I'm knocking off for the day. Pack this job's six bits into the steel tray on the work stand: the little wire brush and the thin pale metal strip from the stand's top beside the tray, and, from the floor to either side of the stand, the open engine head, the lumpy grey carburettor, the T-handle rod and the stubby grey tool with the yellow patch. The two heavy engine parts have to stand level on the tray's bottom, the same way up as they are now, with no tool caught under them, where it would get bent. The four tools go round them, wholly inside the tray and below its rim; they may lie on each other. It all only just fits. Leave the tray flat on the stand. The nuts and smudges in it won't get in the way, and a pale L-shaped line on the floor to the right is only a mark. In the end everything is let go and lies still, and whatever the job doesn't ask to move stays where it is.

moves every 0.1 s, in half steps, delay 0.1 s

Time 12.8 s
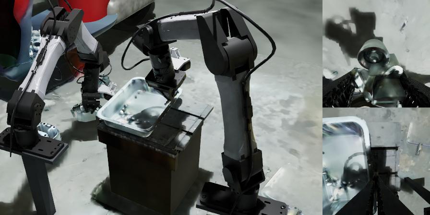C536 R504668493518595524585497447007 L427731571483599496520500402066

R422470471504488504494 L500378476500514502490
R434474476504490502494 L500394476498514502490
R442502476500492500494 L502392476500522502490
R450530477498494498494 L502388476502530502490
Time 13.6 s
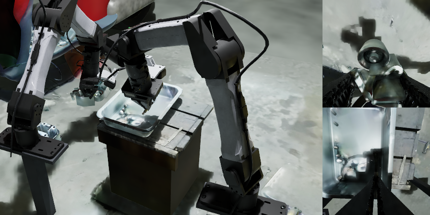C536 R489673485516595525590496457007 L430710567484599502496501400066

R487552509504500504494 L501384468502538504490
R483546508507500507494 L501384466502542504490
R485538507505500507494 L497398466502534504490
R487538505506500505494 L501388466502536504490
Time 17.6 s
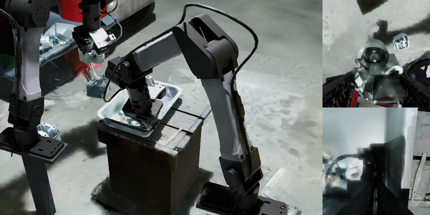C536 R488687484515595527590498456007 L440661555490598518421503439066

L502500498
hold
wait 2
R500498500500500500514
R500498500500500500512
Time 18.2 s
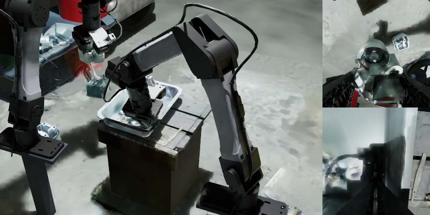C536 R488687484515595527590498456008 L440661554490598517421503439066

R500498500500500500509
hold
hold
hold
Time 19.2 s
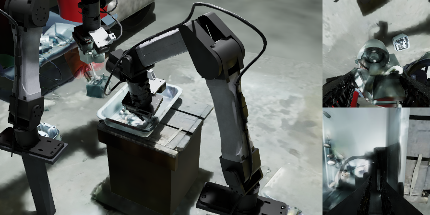C536 R487678485508594533590507456018 L440661554491598517421503439066

R498418502518500520500
R516430481513502513500 L517500488500506500490
R532438463507504507500 L533500473500512502490
R538438455506504505500 L539502468500514502490
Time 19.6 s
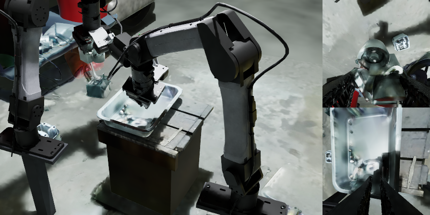C536 R487667485500592540588518457018 L442660554492598518420504441066

R552452443498508498512 L546504456498518502490
R567476430491510489512 L545510450496520504490
R582498417484512482507 L549512444495520506490
R571500432488510483500 L536512457495516506490
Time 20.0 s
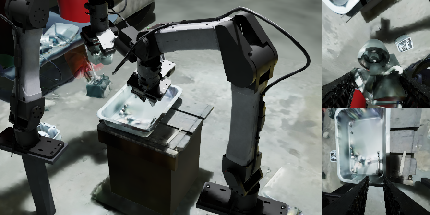C536 R492662477501592538587518454029 L451659547494598519413505451066

R567512448488510483500 L539510453495516506490
R566526458486512483500 L541510448495518506490
R570540458484512478500 L546510440495520508490
R559538469486512483500 L555510431493524507490
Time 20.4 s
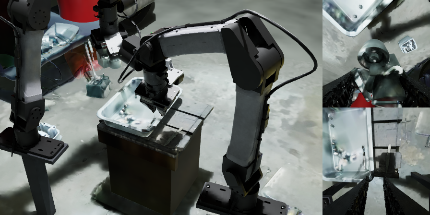C536 R499666470509595531586508450029 L460659540497598520408505462066

R546534484489510485500 L553512431493524509490
R539532494491508487500 L546512436493520509490
R535528495491506487500 L548514436493522509490
R529520495495506491500 L552518439493522509490
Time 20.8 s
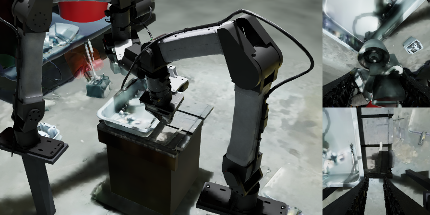C536 R502671469514595527585502447029 L470659530499598519403503477066

R522510496497504494500 L551520445493520509490
R522506496499504494500 L533522465495512510490
R520506498499504494500 L522542478493506509490
R520506498499504494500 L514554483493500511490
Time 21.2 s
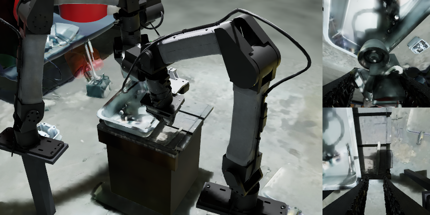C536 R502671469515595526585501447029 L478658522502598520401504488066

R520506498498504496500 L514564483495500512490
R520506498498504496500 L515568485495498510490
R520506498499504494500 L513566485495498510490
R520506498499504494500 L511560493497496508490
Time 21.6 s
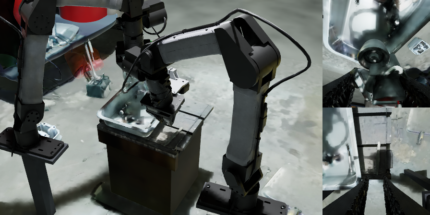C536 R502671469515595526585501447029 L479662520500598518401502490066

R520506498499504494500 L508558497497496508490
R520506498498504496500 L506558497497496508490
R520506498498504496500 L506560497497496508490
R518504498 L504560496497494508490
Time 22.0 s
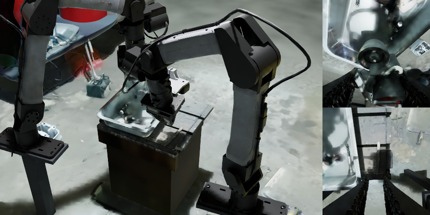C536 R503671469516595526584501446029 L480664519501598518400503490066

R516502498 L504556496497494508490
R516502498 L504548498497494508490
R516502498 L504544498497496508490
R514502497 L502542498497496508490
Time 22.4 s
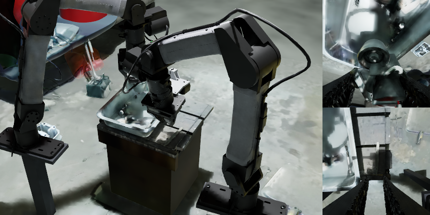C536 R503672469516595526584501446029 L480666519501598518401503490066

R514502497 L500542498497496510490
R512502497 L500542498497496510490
R512500497 L498542498497496510490
R512500497 L498542498497496510490
R510500499 L500540498497496510490
R510500499 L500540498497496510490
R510500499 L498540498497496510490
R510500499 L500540498497496510490
R510500499 L500540498497496510490
R510500497 L500540498497496508490
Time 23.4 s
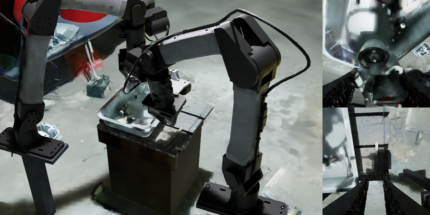C536 R504672469516595525584500446029 L481666519501598518401503490066

R508498499 L500540498497496508490
R504496498 L498538498497496508490
R504496500 L498538498497496510490
R502496500 L498538496497496510490
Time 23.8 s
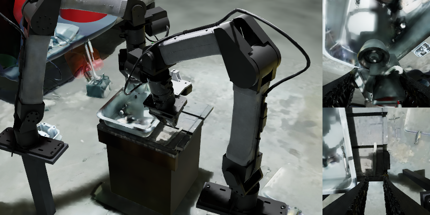C536 R504672469517595525584499445029 L481667519501598518401503490066

R502496498 L498538498497496510490
R502496498 L498538498497496510490
R502496498 L498538498497496510490
R502496498 L498538498497496508490
R502496498 L498538498497496510490
R502496498 L498534498497496508490
R502496498 L498528498497496506490
R502496498 L498526498497496506490
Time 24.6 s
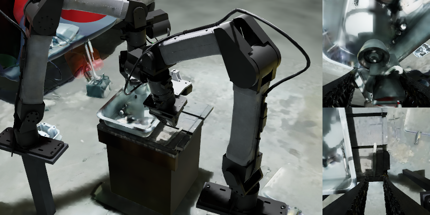C536 R505672469517595525584499445029 L481668519500598518401502489066

R502496498 L498524498497498506490
R503520508 L500544504497498506490
R506544517 L499562510
R504542520 L499562510497500506490
R493546529 L497562510497500506490
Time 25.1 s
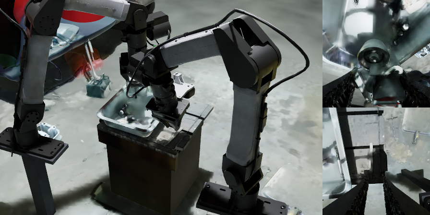C536 R508676468519595523582497443029 L481672519499599517401501489066

R487548533504494502500 L501552512
R489556531502494502500 L501550514
R489552529502494502500 L496550516
R487542529502494502500 L495548514
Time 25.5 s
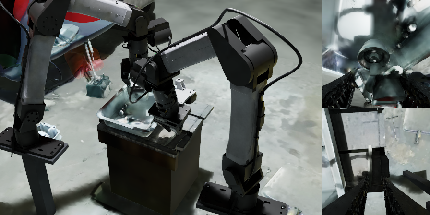C536 R508682471519595524582497443029 L482676520500598517401502489066

R485536527502494502500 L493544511499502506490
R488532523502494502500 L495542510499502506490
R490532519500494502500 L493540507499502506490
R492532519500494502500 L491542507497502506490
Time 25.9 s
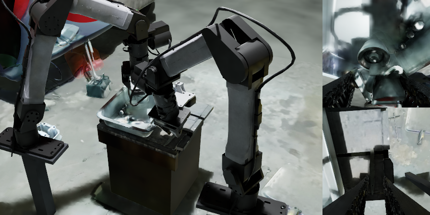C536 R508685473519595525582499443029 L482679521500598518401502490066

R492534519500494502500 L491542509497500506490
R491530515500494502500 L491538507497500506490
R489524513500494500500 L491534507497500506490
R487520511500494502500 L491530505497500506490
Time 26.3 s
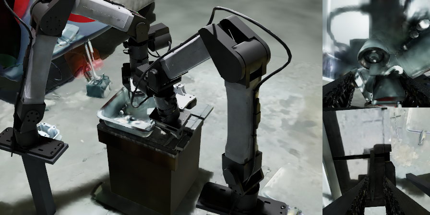C536 R508687474519595525582499443029 L482680522500598518401502490066

R489518509498494500500 L490528503497500508490
R489516509498494500500 L490528503497500508490
R489516509498494500500 L490528503497500508490
R489516509500494502500 L490528503497500508490
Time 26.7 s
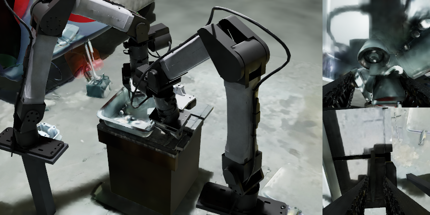C536 R508688474519595525582499443029 L482681522500598518401502490066

R489514509500494502500 L490526503497500508490
R489514509500494502500 L490526503497500508490
R489514509498494500500 L490526503497500506490
R489514509498494500500 L490526503497500506490
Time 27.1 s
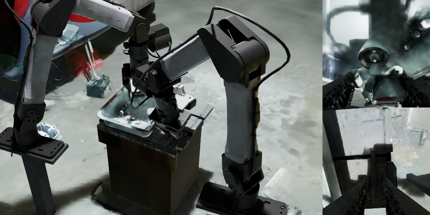C536 R508688474519595525582499443029 L482681522500598518401502490066

R489514509498494500500 L490526503497500506490
R489514509498494500500 L490526503497500508490
R489514509500494500500 L490526503497500508490
R489510509500494502500 L490524503497500506490
R491510507 L492518501
R491510505 L492516503
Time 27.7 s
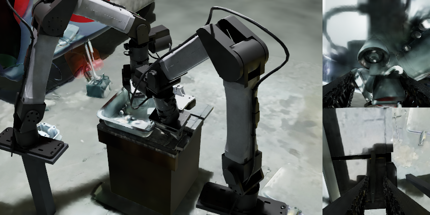C536 R508688474519595525583498444029 L482682522499598517401501490066

R491510505 L492516501
R491510505 L492514501
R491510505 L492514501
R491510505 L494514501
R491510505 L494514501
R491510505 L494514501
R491510505 L494514501
R491510505 L494514501
R491510505 L494514501
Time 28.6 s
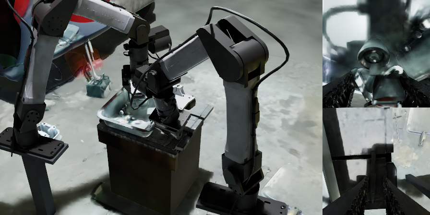C536 R508688474519595525583498444029 L482683522499598517401501490066

R491510505 L494512501
R491510505 L494510499
R491510505 L494510499
R491510505500498502471 L494510499500500504518
R491510505500498502471 L494510499500500504518
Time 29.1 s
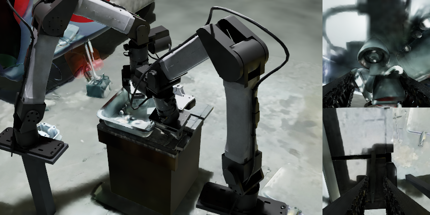C536 R508688475518595526583499444012 L481683522499599517400501490066

R494510503498498502489 L494510499500500504516
R494510501498498502492 L494510497
R494510501498498502492 L492510497
R494510501498498502492 L492510497
R494510501 L496480500502500496500
R496510502 L498450500507500489500
R496510502 L498452500507500489500
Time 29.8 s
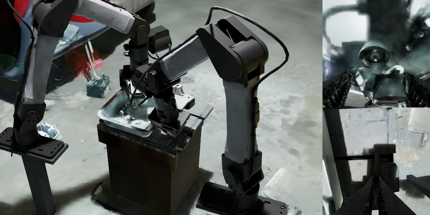C536 R508688475518595526583499445009 L482682522500598518400502490083

R498482498 L500412504514500477500
R498452496 L497384508519500468500
R496424500 L473392513517492471500
R498398498 L454412520510484477500
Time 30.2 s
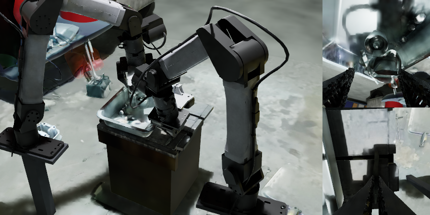C536 R507686476519595526584498445009 L481669524512596525402515490083

R505388494 L438444520503478488500
R505398509498498500492 L424476517496476496500
R504414524496496500492 L417488510494474499500
R500426538494492497492 L407492505490474499500
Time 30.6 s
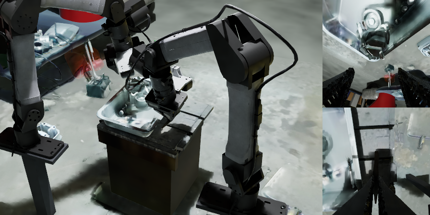C536 R505671480516595528584502445009 L470663530513595530404520479083

R504452524492492495492 L432492498492480499500
R499478530490490495492 L432492496490480499500
R496490538488490495492 L428494493488480499500
R486488561492488497492 L414496496486476499500
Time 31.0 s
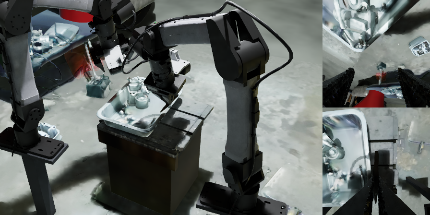C536 R504666488517594528585500448009 L459663534509595529407519468083

R488486545494490499492 L431494491488480499500
R486486545494488501492 L435496490488482499500
R483486549492488501492 L431500489488482499500
R478486566494488501492 L416504492486478499500
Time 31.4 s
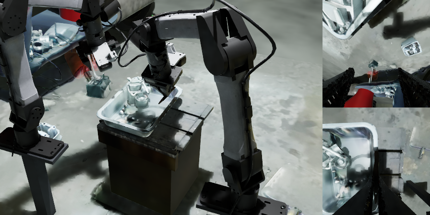C536 R502665499517594529587500451009 L448664537505596528412517455083

R484490545494490501492 L435500490488484499500
R489510527492490501492 L441504488488486497500
R490528517492492501492 L439510488488484497500
R488544525492492503492 L425516491486480497500
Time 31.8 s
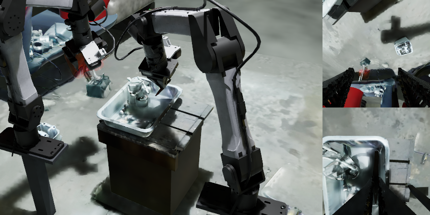C536 R500667507517594528589498454009 L436665540501597525418515444083

R486534523495494506492 L445508491490484497500
R482528518501496508492 L451512491490484495510
R481522514505496509492 L448520493490480495510
R483534508505498509492 L434530498490474495506
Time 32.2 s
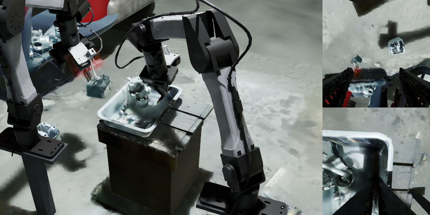C536 R500674510518595526590495456009 L424668541497598521426512434092

R488532501501498506492 L452524499492480495500
R488532499501498506492 L461532504492482495500
R488530501501498508492 L461542508492482495500
R490536499501498506492 L449556509492478495500
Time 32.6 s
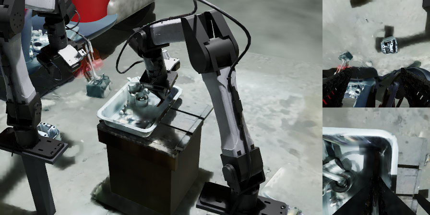C536 R501679509518595526590496456009 L414673543494598517436509424093

R488526499501498506492 L459544506494482495500
R488524499501498506492 L465544509496484496500
R488526499501498508492 L464546515496484496500
R490530495499498506492 L453560514494480495500
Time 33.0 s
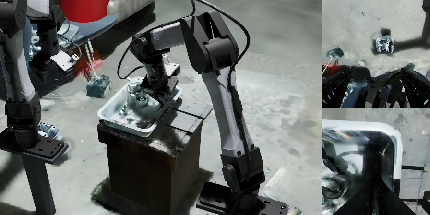C536 R501683509517595526590496456009 L405680544492599513445506417093

R490524497499498506492 L463548509494484495500
R488514501499498506492 L467548509496486498500
R488508501499498506492 L467552511496486498500
R488504499499498506492 L455566512494482497500
